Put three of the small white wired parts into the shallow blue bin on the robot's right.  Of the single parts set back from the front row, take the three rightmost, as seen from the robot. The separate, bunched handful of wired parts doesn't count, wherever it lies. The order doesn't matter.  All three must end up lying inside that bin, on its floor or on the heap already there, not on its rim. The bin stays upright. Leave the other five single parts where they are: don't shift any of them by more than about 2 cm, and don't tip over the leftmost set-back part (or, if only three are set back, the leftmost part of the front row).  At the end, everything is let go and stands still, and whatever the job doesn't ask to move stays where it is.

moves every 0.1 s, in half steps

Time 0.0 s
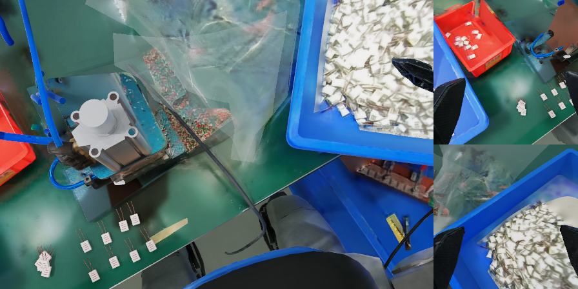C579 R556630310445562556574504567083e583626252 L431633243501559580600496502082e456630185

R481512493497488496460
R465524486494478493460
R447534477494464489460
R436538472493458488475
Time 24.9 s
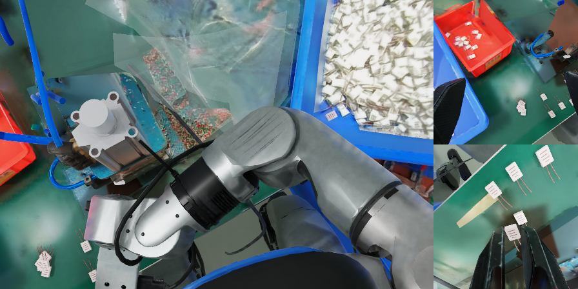C579 R476674256497600500402497518011e515617276 L431633244501559581600496502082e456630185

R563470492475518501490
R563470499479518503490
R564470506480520506490
R565472513480522504490
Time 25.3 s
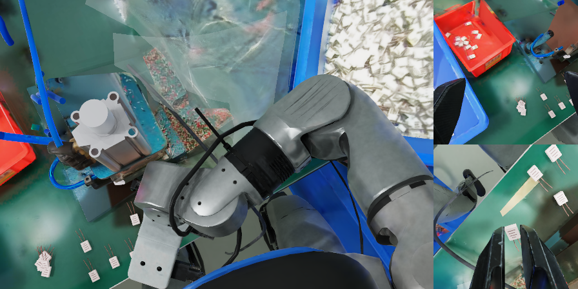C579 R488669258496599488405500532011e529618283 L431633244501559581600496502082e456630185

R562470514481520507490e581490529
R563470521483520508490e590486525
R567470523483522508490
R560470524485520508490
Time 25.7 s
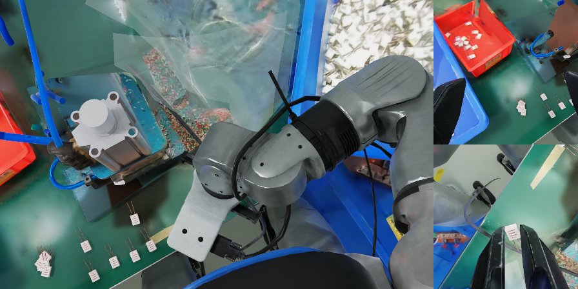C579 R501666263491598480411502546011e545616287 L431633244501559581600496502082e456630185

R557468529487520509490
R555468533489520510490
R553466538489520510490
R549464541488520512490
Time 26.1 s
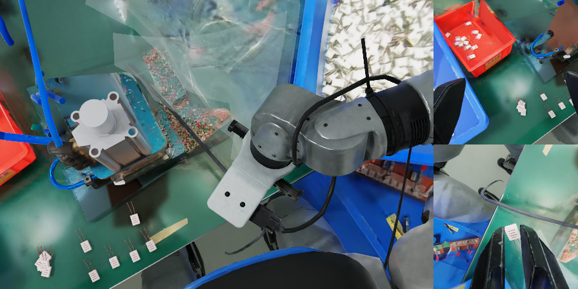C579 R512661270485596475419503559011e563612284 L431633244501559581600496502082e456630185

R548464545490520511490
R547468551490522511490
R545470554492522512490
R546472557492524512490
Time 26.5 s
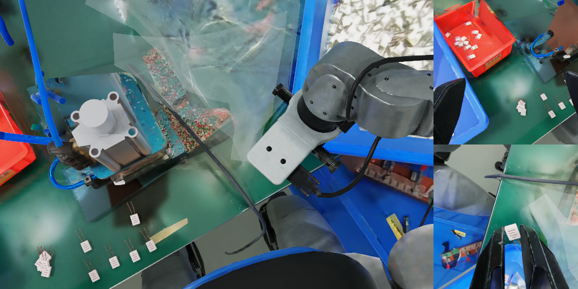C579 R522657279477593473429503570011e575606278 L431633244501559581600496502082e456630185

R548478558492526512490
R550488559491528514490
R545494554494526513490
R544508552496526514490
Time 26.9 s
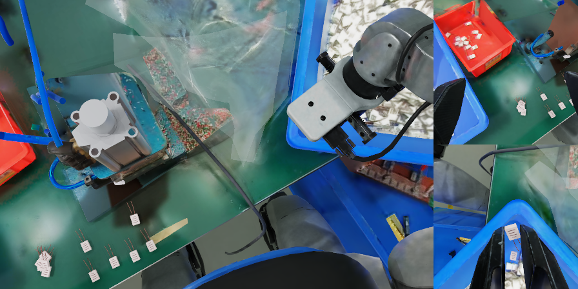C579 R531657288468591472440504580011e581602273 L431633244501559581600496502082e456630185

R548522549499528513490
R548528543497528512490
R547536537499528511490
R542546533499528511490
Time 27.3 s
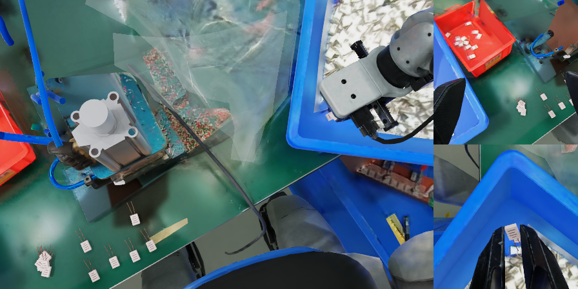C579 R539663293459588475454503589011e583604271 L431633244501559581600496502082e456630185

R540552528499526511490
R538556522499526511490
R540562519500524509490
R534554512502520505490
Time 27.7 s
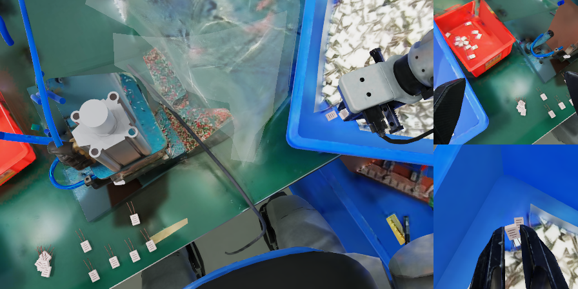C579 R544674296450585481467502594011e582611269 L431633244501559581600496502082e456630185

R528542511503516504490
R522524506502510501490
R512516503
R510508502501502498516
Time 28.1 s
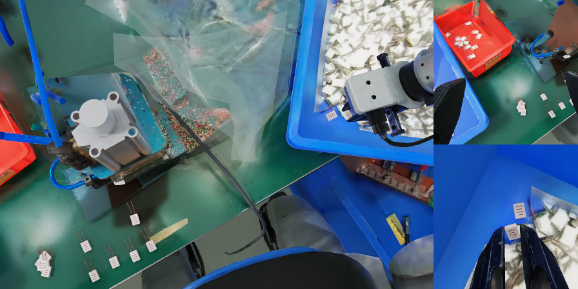C579 R547679297449584484471501596012e581615269 L431633244501559581600496502082e456630185

R506504501500500500516
R505500503500500500512
R502498505
R504498506
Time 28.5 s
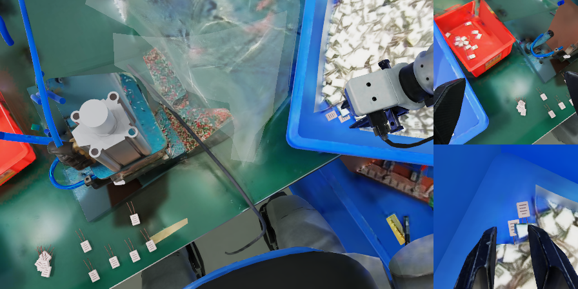C579 R547679297449584483470502595025e581615269 L431633244501559581600496502082e456630185

R504498506
R503498504
R497476505502496496500
R492454507502490496500
R479424501503478493500
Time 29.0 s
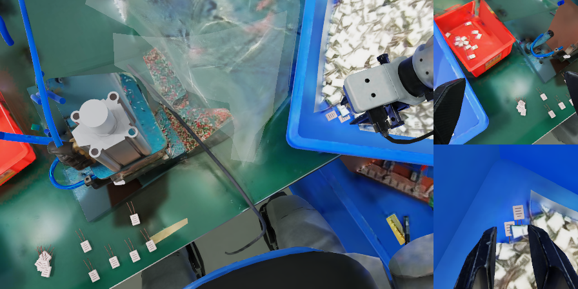C579 R546675297452585481466501594025e581612270 L431633244501559581600496502082e456630185

R467406495503472493500
R453404482504464491500
R442412473504462491500e499464511
R439436460504462491500e495480511
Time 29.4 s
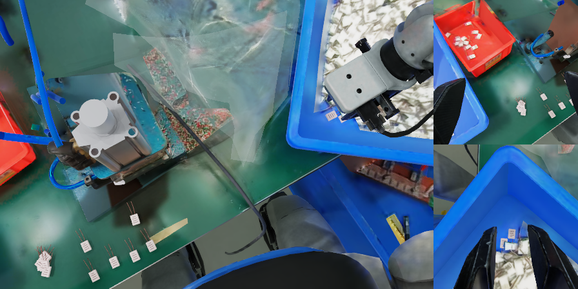C579 R538660294461588474446501584025e582604272 L431633244501559581600496502082e456630185

R440450458508464488500
R459470470506474492500
R461490460504476491500
R456502453507472490500
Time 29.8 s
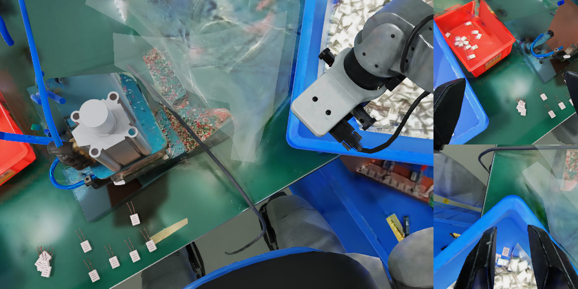C579 R529655287470591471431501573025e579604275 L431633244501559581600496502082e456630185

R460500459506476492500
R462510458508476493500
R459518456509474491500
R458518458508474493500
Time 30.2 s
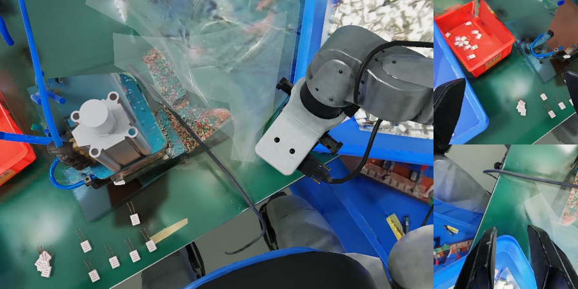C579 R520656280478593471420500560025e574608279 L431633244501559581600496502082e456630185

R460522459511476492500e452516531
R459528456511474492500e443516533
R458526458511476492500
R458530458511476492500
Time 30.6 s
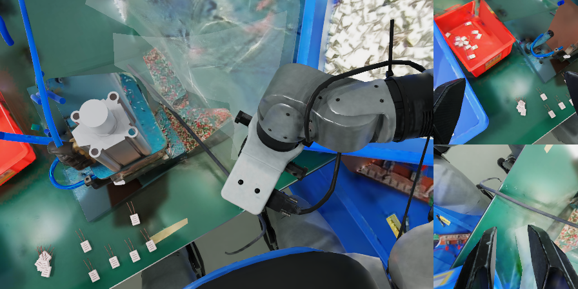C579 R511660272486596474411499546025e563612285 L431633244501559581600496502082e456630185

R453528463513474491500
R457524469512476493500
R456524475514476493500
R449526476516476494500e412498509
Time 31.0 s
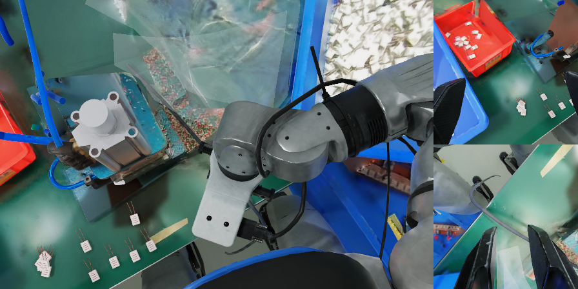C579 R502664266492598479405499530025e549615287 L431633244501559581600496502082e456630185

R453520478515478496500e419492508
R455524483516480494500
R448528478515476496500
R449522481514478498500
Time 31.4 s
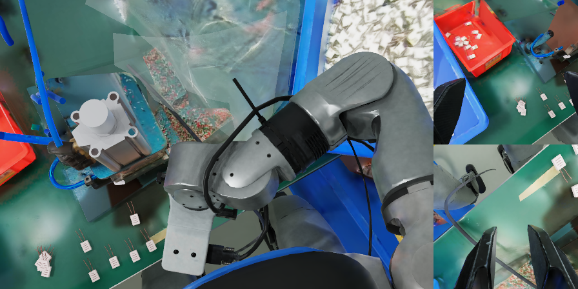C579 R492668261496599487401498515025e534615287 L431633244501559581600496502082e456630185

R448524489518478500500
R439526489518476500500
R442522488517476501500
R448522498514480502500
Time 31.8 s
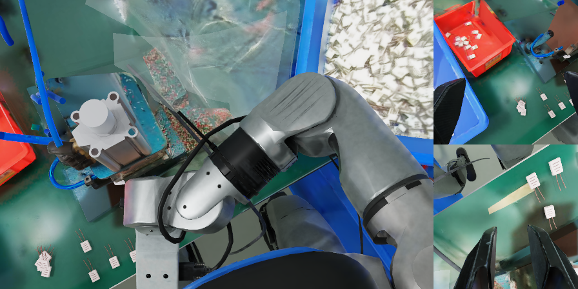C579 R483672258497600496400497501025e522615282 L431633244501559581600496502082e456630185

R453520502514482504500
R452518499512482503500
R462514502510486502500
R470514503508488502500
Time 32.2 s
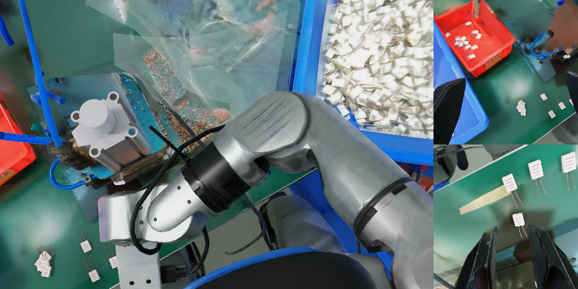C579 R476675257496600502400496491025e516616278 L431633244501559581600496502082e456630185

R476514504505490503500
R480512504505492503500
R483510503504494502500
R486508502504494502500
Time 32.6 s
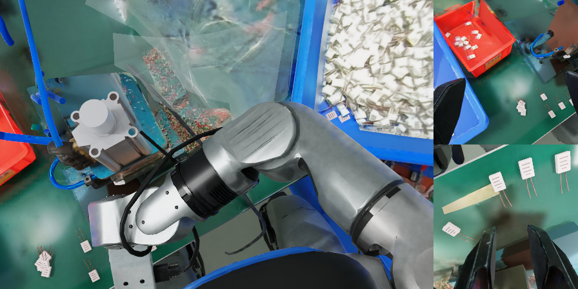C579 R473677257495600504401495487025e514616275 L431633244501559581600496502082e456630185

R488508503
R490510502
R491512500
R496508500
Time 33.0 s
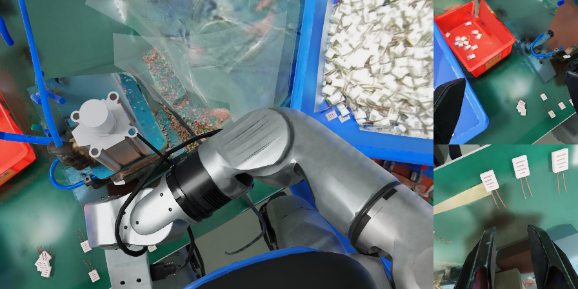C579 R471679258494600505401495485025e513616274 L431633244501559581600496502082e456630185

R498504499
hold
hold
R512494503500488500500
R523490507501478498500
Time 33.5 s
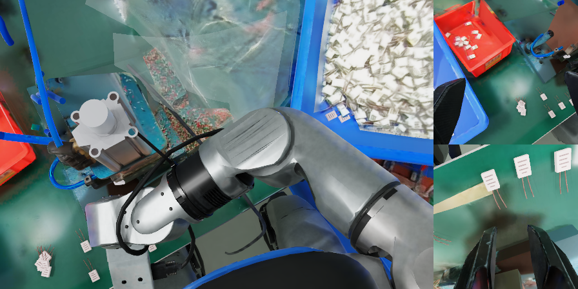C579 R472679258494600505402495483025e514616275 L431633244501559581600496502082e456630185

R536486508501464498500
R540488508501458498500
R545490508501454498500
R544492505501454498500
